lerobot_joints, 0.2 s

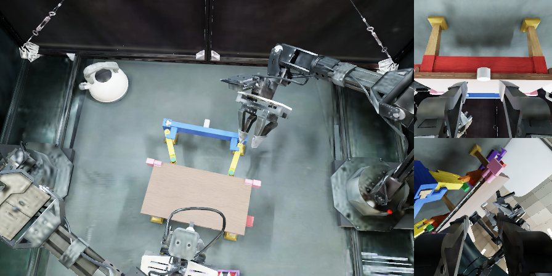R joints -45 15 15 -121 -96 96, 82 -113 192, -85 33 -40, -52 -58 63, 34. L joints -34 35 -27 38 100 -115, -152 21 165, 67 -12 -74, 16 99 -2, 41. Camera -184 -12 924, 35 0 -94, 4 -100 1
{"right_j1.pos": -44.9, "right_j2.pos": 15.4, "right_j3.pos": 14.9, "right_j4.pos": -120.8, "right_j5.pos": -96.0, "right_j6.pos": 96.4, "right_grip.pos": 53, "left_j1.pos": -34.0, "left_j2.pos": 35.0, "left_j3.pos": -27.4, "left_j4.pos": 37.7, "left_j5.pos": 99.9, "left_j6.pos": -114.6, "left_grip.pos": 64}

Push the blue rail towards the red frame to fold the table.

{"right_j1.pos": -42.6, "right_j2.pos": 18.8, "right_j3.pos": 5.8, "right_j4.pos": -125.8, "right_j5.pos": -96.4, "right_j6.pos": 91.5, "right_grip.pos": 53, "left_j1.pos": -34.0, "left_j2.pos": 35.4, "left_j3.pos": -27.0, "left_j4.pos": 37.8, "left_j5.pos": 99.8, "left_j6.pos": -114.7, "left_grip.pos": 65}
